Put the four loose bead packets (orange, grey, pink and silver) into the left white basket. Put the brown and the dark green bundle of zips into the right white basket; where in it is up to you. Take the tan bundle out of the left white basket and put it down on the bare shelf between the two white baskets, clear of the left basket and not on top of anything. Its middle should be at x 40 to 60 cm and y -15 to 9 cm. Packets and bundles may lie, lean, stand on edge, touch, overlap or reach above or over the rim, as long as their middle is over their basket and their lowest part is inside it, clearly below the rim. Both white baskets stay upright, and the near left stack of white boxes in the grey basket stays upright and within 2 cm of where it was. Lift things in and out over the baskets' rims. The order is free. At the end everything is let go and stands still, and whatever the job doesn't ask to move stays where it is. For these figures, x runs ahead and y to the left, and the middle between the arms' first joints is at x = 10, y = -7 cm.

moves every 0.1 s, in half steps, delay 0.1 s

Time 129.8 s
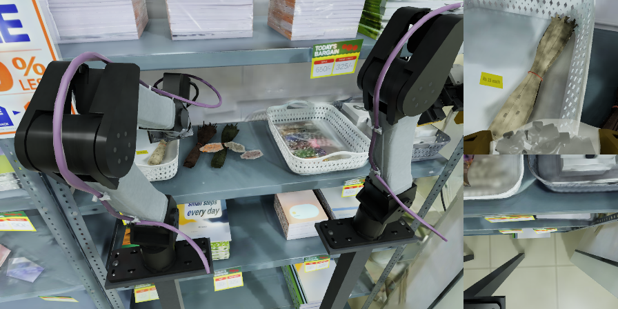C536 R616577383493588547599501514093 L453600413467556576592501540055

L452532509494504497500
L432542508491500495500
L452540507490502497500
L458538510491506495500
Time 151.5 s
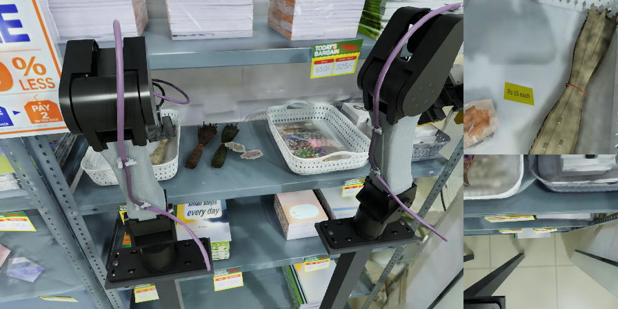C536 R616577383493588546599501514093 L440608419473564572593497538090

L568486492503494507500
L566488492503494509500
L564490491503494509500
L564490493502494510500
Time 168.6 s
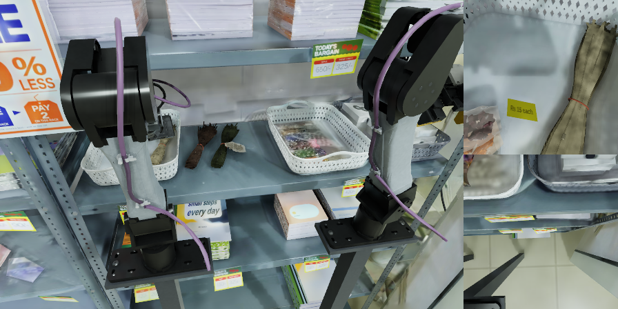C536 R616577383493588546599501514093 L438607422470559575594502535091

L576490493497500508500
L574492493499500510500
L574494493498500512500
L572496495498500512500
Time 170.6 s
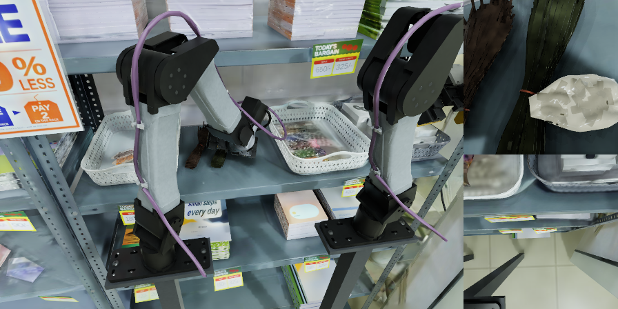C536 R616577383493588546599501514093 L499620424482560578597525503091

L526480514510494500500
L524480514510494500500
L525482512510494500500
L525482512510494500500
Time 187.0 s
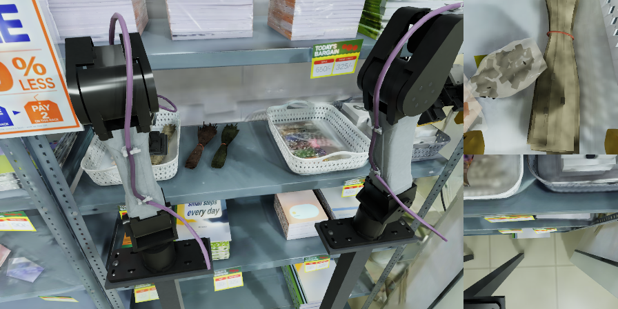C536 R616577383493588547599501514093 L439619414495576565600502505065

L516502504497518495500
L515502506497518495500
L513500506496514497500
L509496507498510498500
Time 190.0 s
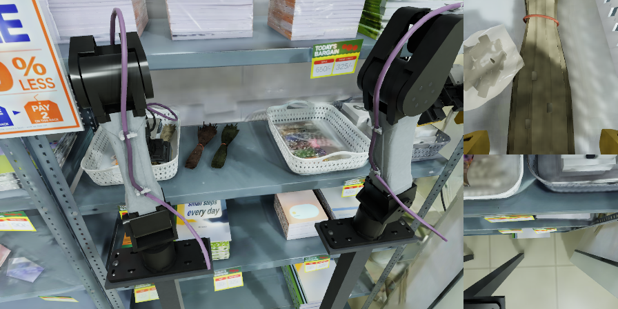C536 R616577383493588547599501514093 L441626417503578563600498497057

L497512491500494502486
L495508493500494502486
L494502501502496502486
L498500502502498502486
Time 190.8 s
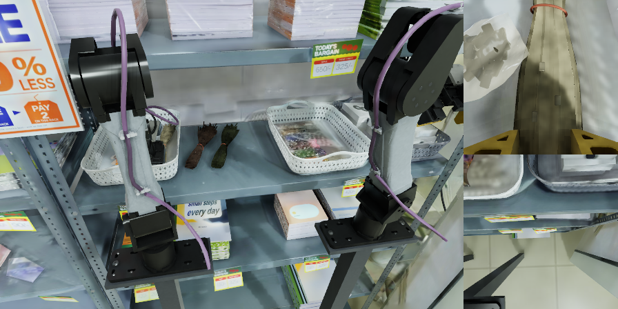C536 R616577383493588547599501514093 L441628416501578563600499500024

L500502498500500500493
L500502498498500500493
L500496498498500500493
L502488498
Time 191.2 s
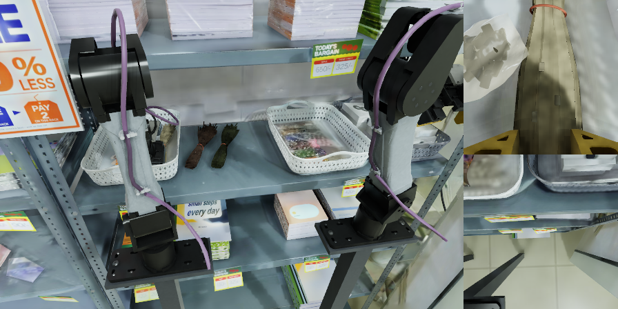C536 R616577383493588547599501514093 L441628416500577563600500500024

L502490498
L502490498
L502490498
L502490498
L502490498
L500490498
L500490498
L500490500
L497492504
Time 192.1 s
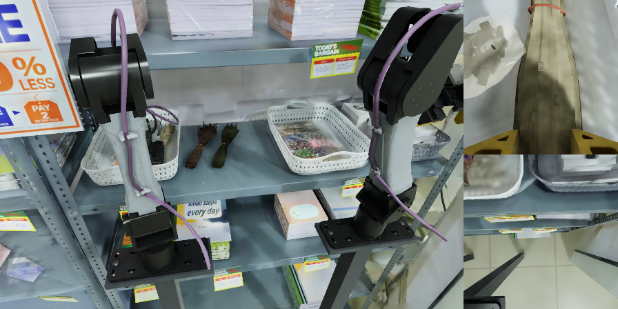C536 R616577383493588547599501514093 L441628415501578563600499500024

L497494506
L497494506
L497494506
L497494506
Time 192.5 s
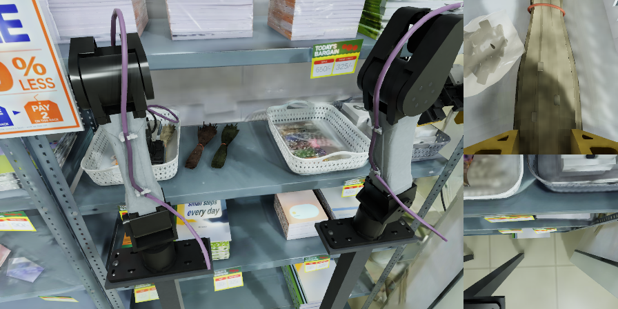C536 R616577383493588547599501514093 L441627415501579562600499500024

L497496506
L497496506
L497496506
L497496506
L497496506
L497496506
L497496506
L497496504
L497496504
L497496504
L497496504
L497496504
L497478491
L497462477
L504428462508498499490
L510414445509494497490
L532420436516490490490
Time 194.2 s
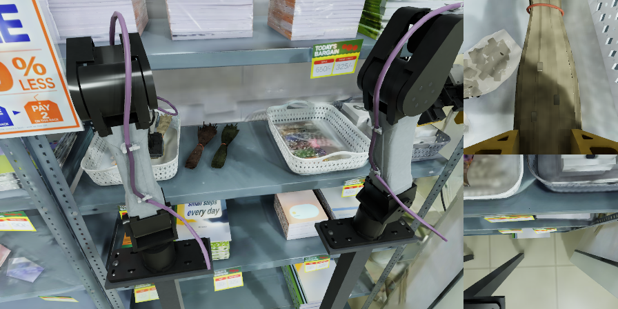C536 R616577383493588547599501514093 L441620415499575566600501500024

L555442429521490483490
L577480431513494478490
L590504439508500477490
L592510451503504478490
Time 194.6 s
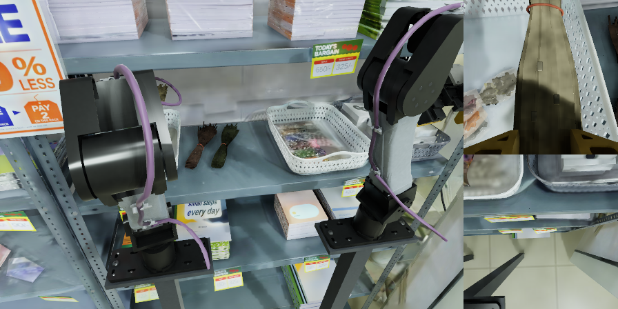C536 R616577383493588547599501514093 L447599408496558582600501504024

L561524461496500483490
L557534468490502488490
L562546475483504491490
L583552474481512495490
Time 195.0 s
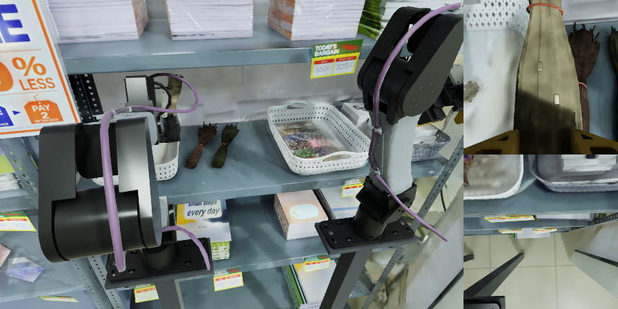C536 R616577383493588547599501514093 L459595405504552586600495499024

L556548474483506495490
L550556477480504499490
L553562482477506503490
L571570484475512506490
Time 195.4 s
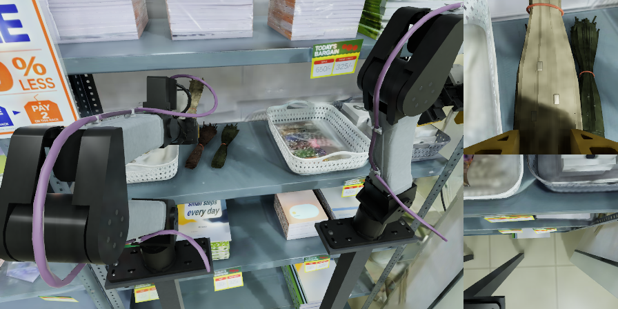C536 R616577383493588547599501514093 L472596404512554583599493490024

L551564485477508505490
L544558490479506507490
L549550495480508509490
L567552500478514511490
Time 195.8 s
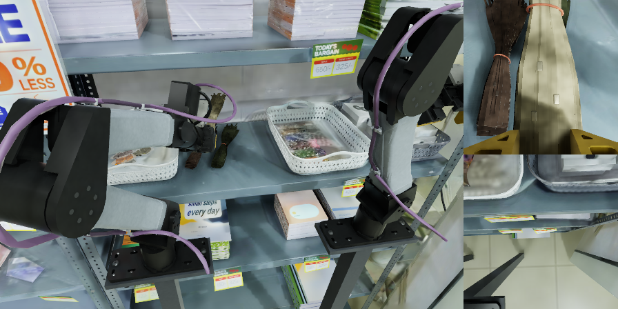C536 R616577383493588547599501514093 L483604402518563575598495481024

L552532506487510508490
L549526511491508509490
L552532514491510509490
L565542514488514510490
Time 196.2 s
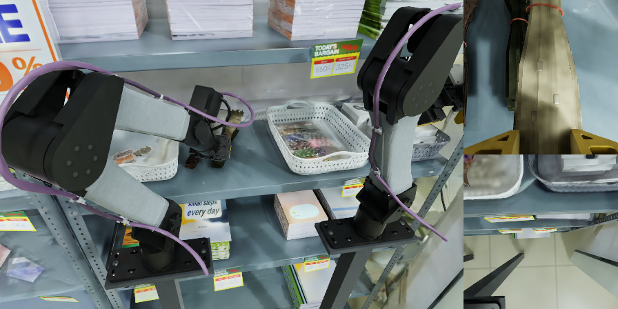C536 R616577383493588547599501514093 L492611401521572566596497472024

L547532511491510507490
L531532509495504505490
L521532511499502504490
L521540509497502504490
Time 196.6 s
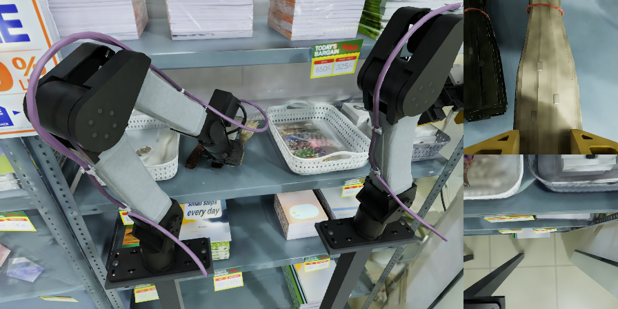C536 R616577383493588547599501514093 L500616402523576560594499466024

L519540507497502504490
L515534506497502504490
L509524505
L504522503
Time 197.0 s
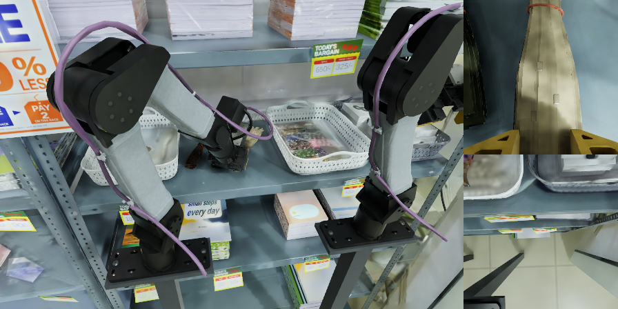C536 R616577383493588547599501514093 L503622402523578558593500463024

L500522502
L500528500
L496534497
L493540493
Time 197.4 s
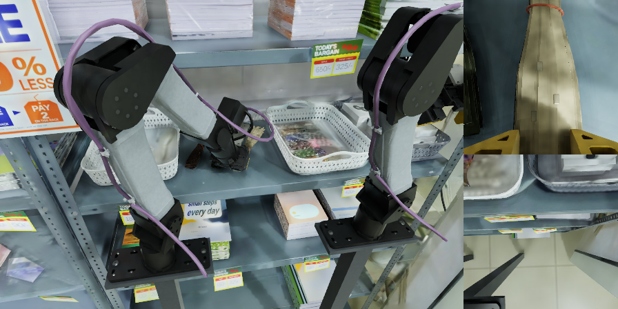C536 R616577383493588547599501514093 L504622404524577559593500463024

L491538491
L490536486497498506490
L488534484495498505490
L487532482495498505490
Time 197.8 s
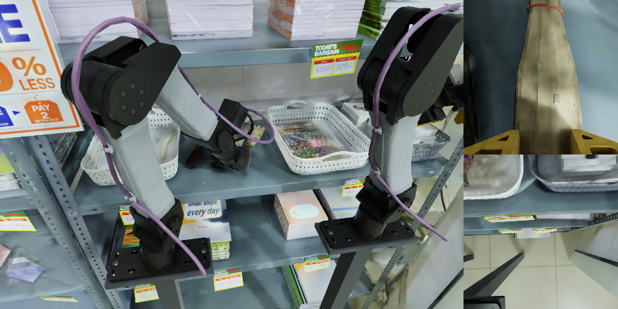C536 R616577383493588547599501514093 L505623405525576561593499463024

L487532482493498507490
L487534482493498507490
L488530484493498507490
L492518489
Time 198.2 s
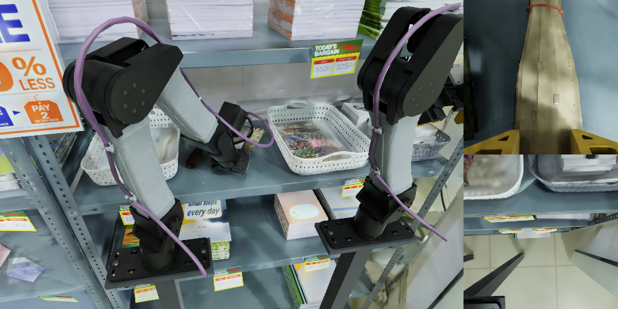C536 R616577383493588547599501514093 L504625404523577560593500464024

L497506495
hold
hold
hold
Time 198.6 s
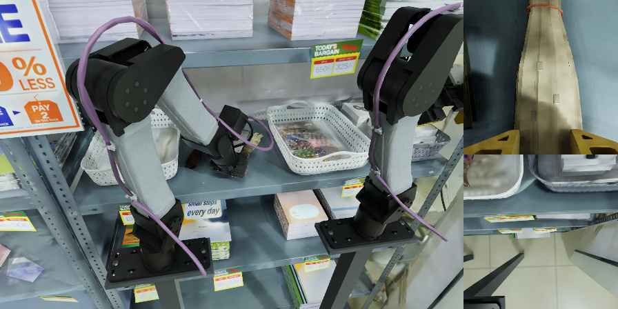C536 R616577383493588547599501514093 L503627403522578559593501464024

L500500500500500500516
L500500500500500500516
L500500500500500500512
hold
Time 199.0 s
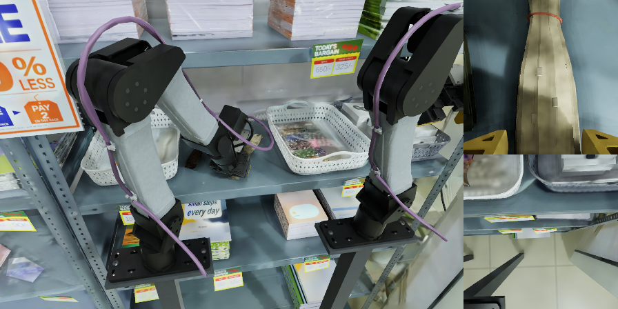C536 R616577383493588547599501514093 L503627403522577559593501464038

L498502498
L498502498
L498484498
L500464498
R486518498496502501500 L488442488494494499500
R474536498494504501500 L478420485491486495500
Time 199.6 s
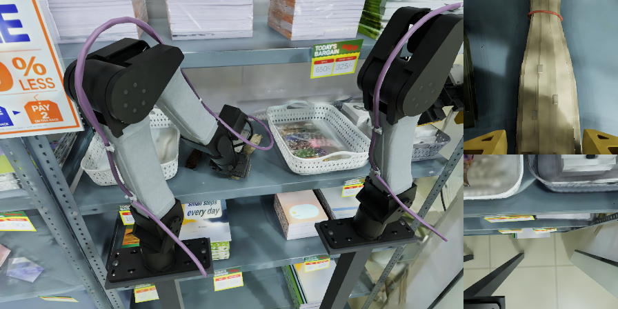C536 R616577383493588547599501514093 L503626403521578559593501464039

R456558497490504502469 L465434477485478494500
R450566496484508500469 L452466467479472495500
R452566495482510499483 L442496459472470498500
R458568498482512497495 L440506457470468497500
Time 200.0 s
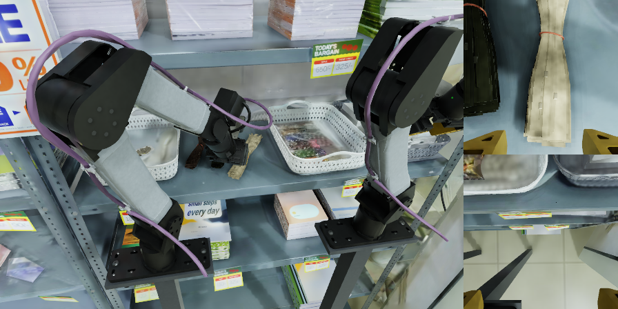C536 R607586383489590542599504516063 L500616400520578559596496473039

R460570498480514497500 L442502459474468496500
R460572500481514495500 L445500459477468494500
R478550501485514494500 L458498467483476495500
R480550501485516494500 L457504465480474497500
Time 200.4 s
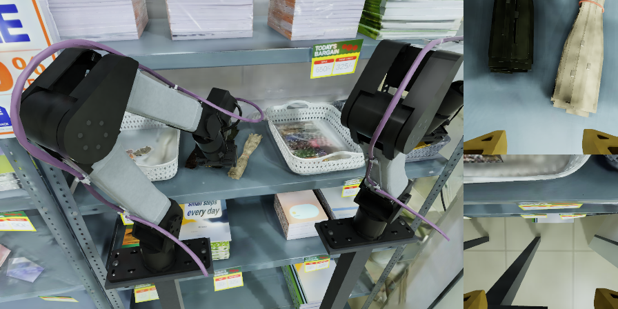C536 R597597383488593534598507517058 L493616396514583554599492488039

R477554505485516494500 L453508461478472497500
R463566503483512493500 L448510456477470494500
R459566504483514491500 L441512451477464494500
R460564508483516489500 L438516444475462494500
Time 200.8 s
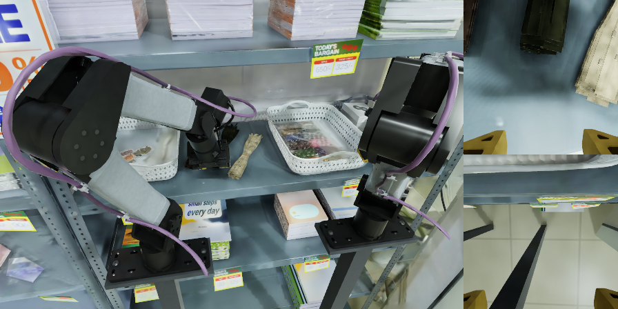C536 R589606384487596525598509517058 L487616393509586550599489502039

R474550510488518488500 L448522444475468494500
R474546512490520486500 L443526437473464494500
R472544514492520487500 L439526432473460492500
R460544512494516487500 L434528427471454492500
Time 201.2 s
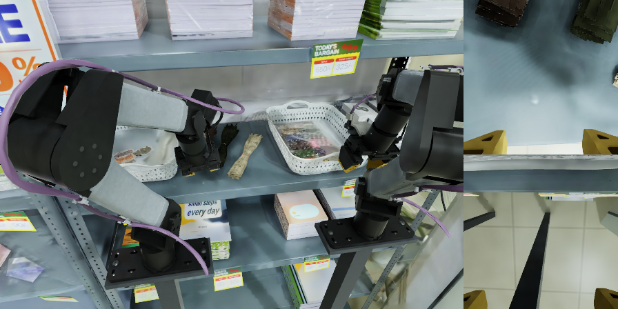C536 R581613384488598518598508517058 L480618389503589546597487518039

R458540512496518485500 L435528423471452490500
R454530513500520484500 L439530424471452490500
R448524512507522483500 L439532422471452490500
R442516511513524484500 L443532423473452490500
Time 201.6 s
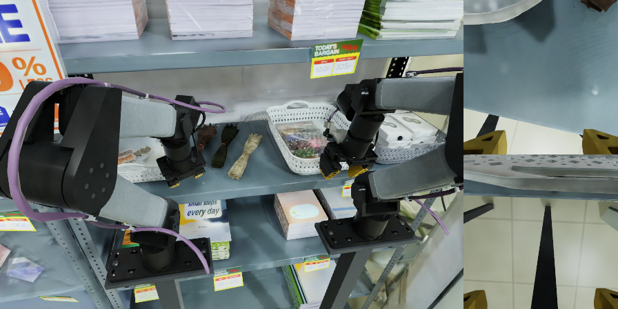C536 R569619384492599513598505521058 L468621382495592539588486546039

R438514511517528484500 L445532421475452490500
R437508515522534485500 L449532423477452490500
R435502518528536488500 L453532426477454490500
R456496526528536492500 L471526439481466491500
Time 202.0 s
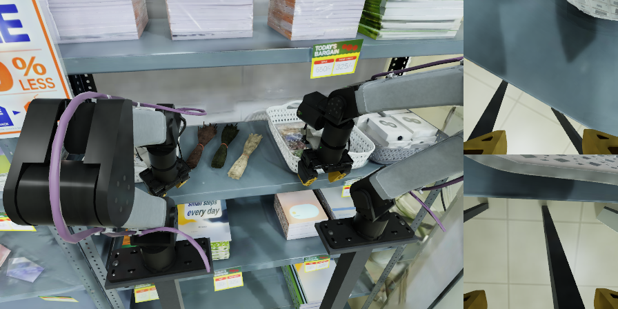C536 R556622381499599514598498521058 L458624375488594531572487568039

R448484537533536497500 L476524446483470491500
R435476545536536499500 L476524448485470492500
R423474543538530500500 L472526447485468492500
R418472546540530502500 L473528451487468490500
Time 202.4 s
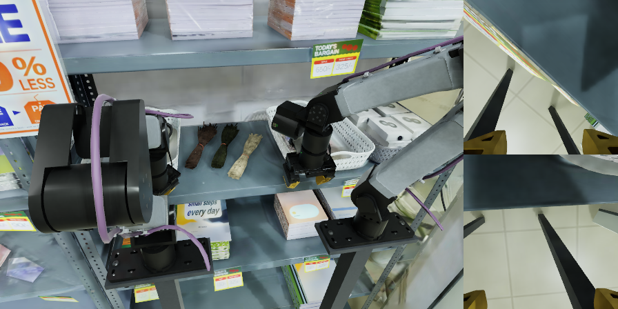C536 R548623381505598521599493513058 L453627371484595526560489579039

R421472553542530502500 L474528456491470491500
R417470556544530503500 L474528460493470491500
R438474549538524502500 L486522474495480493500
R440474552538522502500 L483522481497480493500
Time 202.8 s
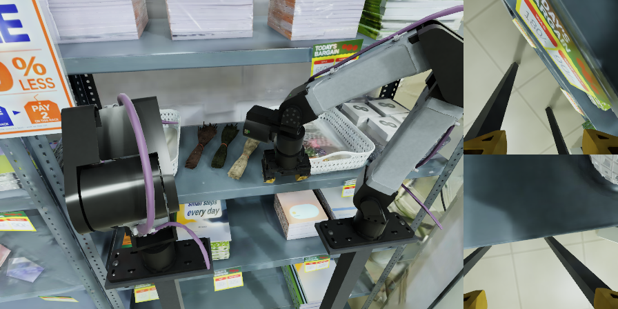C536 R533621385508594533600491503058 L446631364481597518542491590039

R437472557538522502500 L478524485501478494500
R424472559541520498500 L467530479501472492500
R444476550535516499500 L480522485501480494500
R446478550536516499500 L479520491503484494500
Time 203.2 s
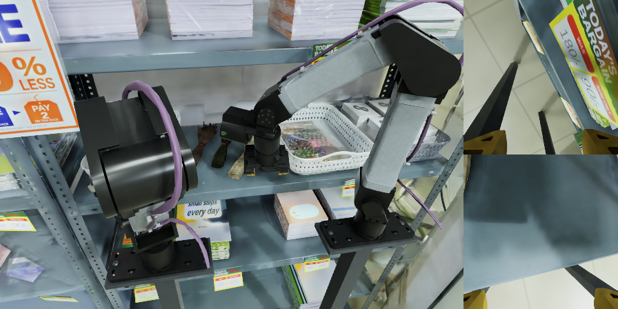C536 R522619390510590543600492495058 L441635362479597515527491596039

R443478554537516497500 L477520492505486493500
R426478562539516496500 L469524489507480493500
R446480550535512497500 L479518493507488493500
R452482549535512495500 L478514497509492493500
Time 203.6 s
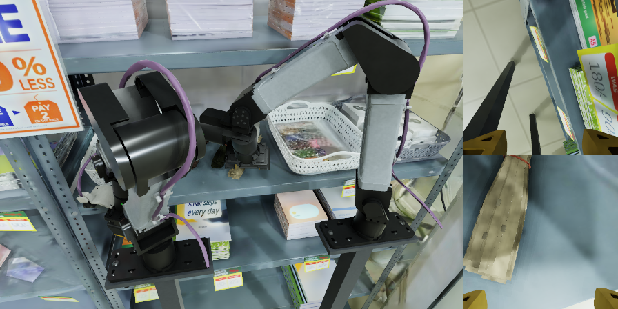C536 R510619396511585552599494489058 L436638360479597513515490598039

R450486551537512494500 L472512496511492494500
R431488558539514494500 L467516491511488492500
R453490545533512493500 L481512495509496491500
R459490546533512493500 L473508494514498490500
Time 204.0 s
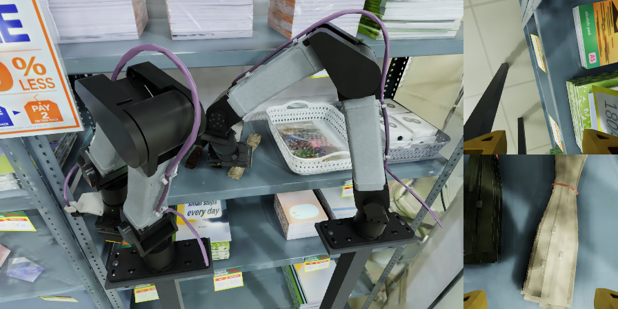C536 R499619402513579560599497483058 L430640358478596514504486599039

R458492550533512493500 L461504490516496488500
R460494549532512491500 L459502490516496488500
R471498542528510490500 L449490488520502489500
R482498536526510490500 L435478486526506490500
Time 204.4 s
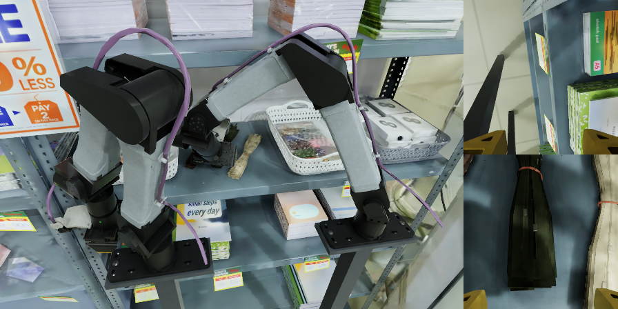C536 R490620407514573567598501479058 L425643353483597516494483598039

R491494531522508489500 L442478485524508491500
R503494523520506487500 L453476477524516489500
R516492517516506486500 L467476467526520486500
R518492513514506486500 L471476461525518484500
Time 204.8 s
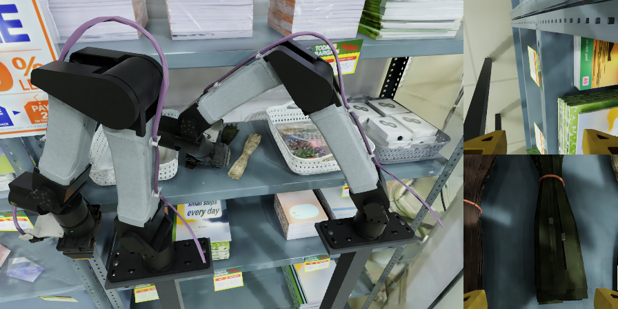C536 R486621410514570569597503477058 L413641348483596524490474596039

R516492513514504486500 L480474459527524482500
R516492513514504486500 L490472460529528480500
R516494513514504486500 L498474461529526480500
R515494510512502488500 L505472466529526482500
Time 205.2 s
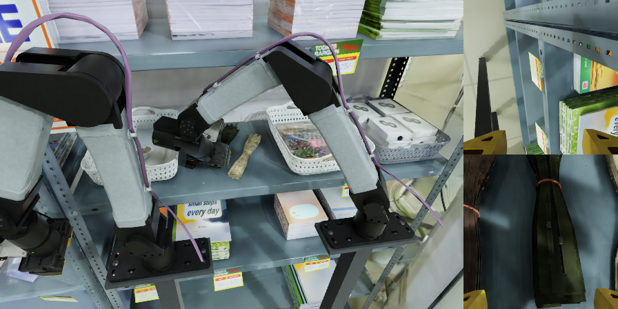C536 R486621411516569571597502476058 L403638337487594531492468594039

R511492508509502491500 L515472480529526482500
R507492505507500495500 L518474489529522482500
R502494502 L519474495527518484500
L522476501524516485500
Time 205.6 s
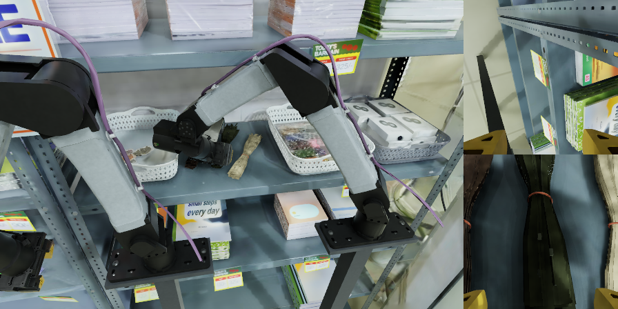C536 R488620412520565573597499475058 L400637330492593537497463593039

L523476506524512485500
L521478505524510485500
L521478505524508485500
L519478505522508487500
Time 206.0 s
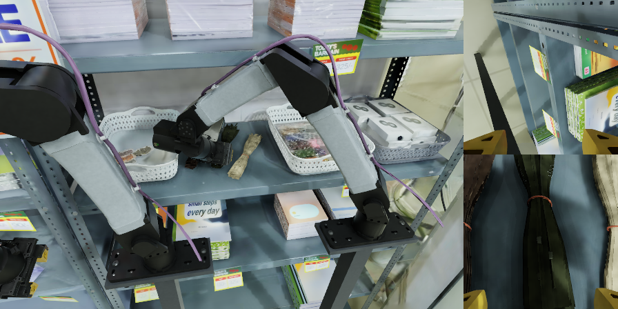C536 R488620412520564574597499475058 L399635326496591541502459591039

L519476507522506487500
L519478509522506487500
L520480513522504487500
L524480518520502487500
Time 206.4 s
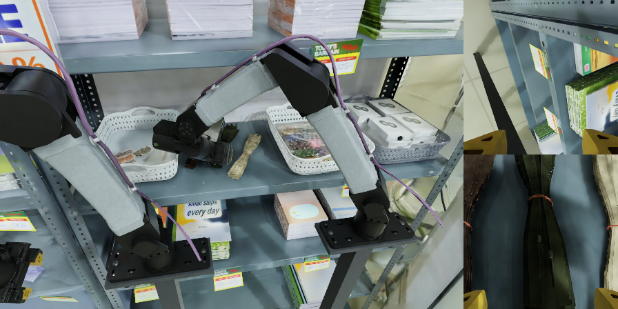C536 R488620412520564574597499475058 L397635324498591542504458591039

L525480520520502487500
L523480520520500489500
L521480519520500489500
L522482517520500489500
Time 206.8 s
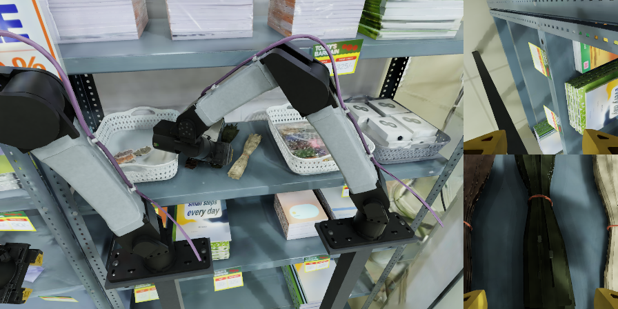C536 R488620412520564574597499475058 L398635324499590543505457590039

L522484517516500488500
L524488516512500490500
L522492513510500489500
L517494509505500493500
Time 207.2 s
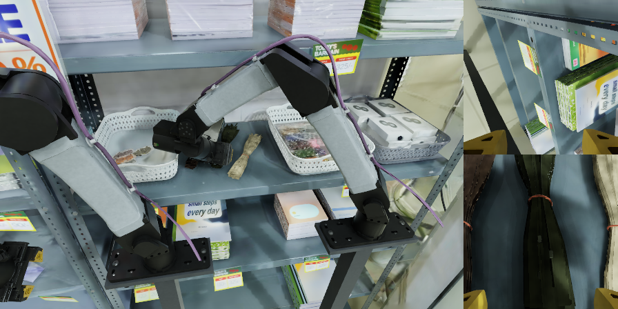C536 R488620412520564574597499475058 L399633325500587548504452587039

L512496504
L504500501
hold
hold
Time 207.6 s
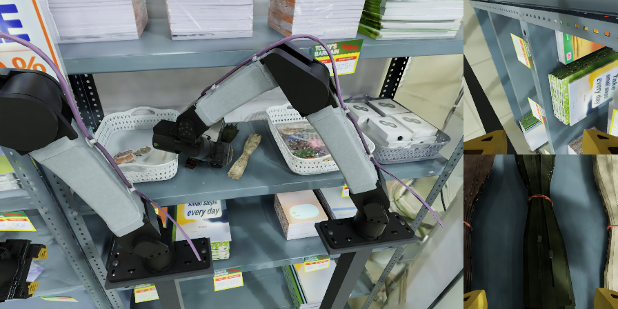C536 R488620412520564574597499475058 L401632326503586550503449586039

hold
R504510517497490495500
R507516533497478491500
R510524544496472489500
R506514552497470491500
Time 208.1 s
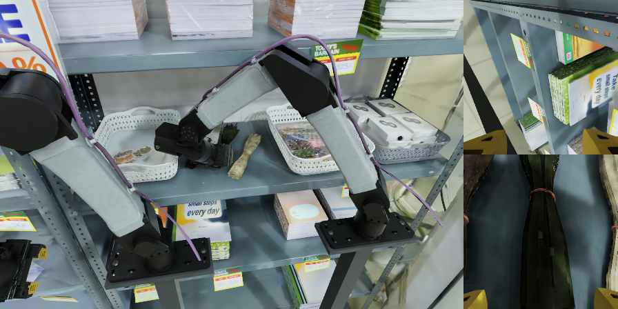C536 R489624412519565574598493481058 L401632326503586550503449586039

R491490545502478502500
R482480538503482507500
R479482531504486511500
R488484526502490510500
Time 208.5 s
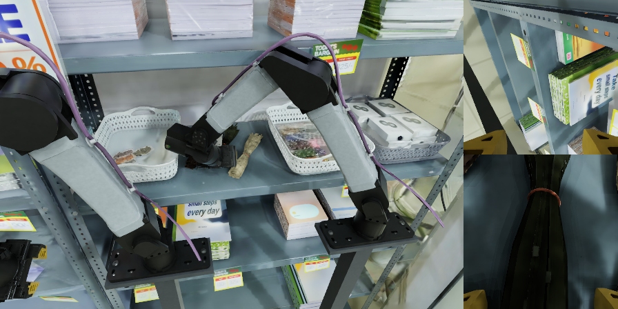C536 R491628417516566574599485492058 L401632326503586550503449586039

R494486527502494510500
R494486525502498510500
R497486522503500509500
R499488518503500509500
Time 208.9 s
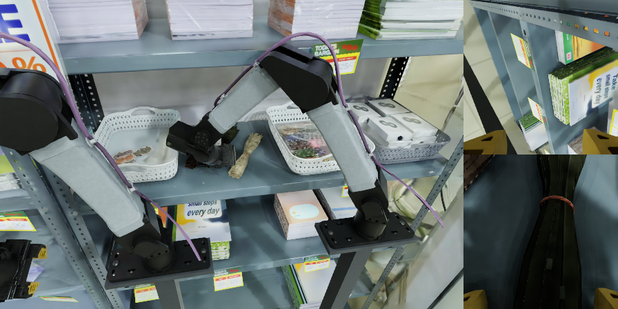C536 R490629419513566574599486495058 L401632326503586550503449586039

R499490518503500509500
R500490516503500509493
R502490516503500509493
R502488514501500506486
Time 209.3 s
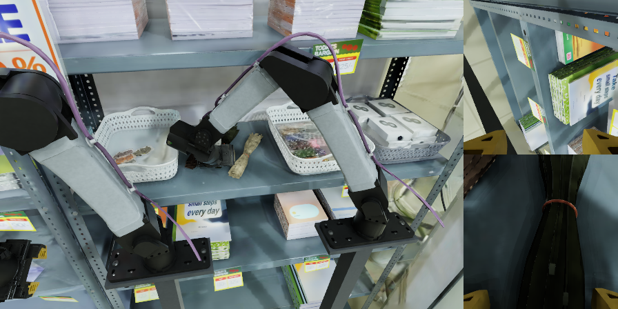C536 R490629419512565575599487495053 L401632326503586550503449586039

R502488514501502506486
R504488515501502506486
R502488512501502506486
R500488510501500506486
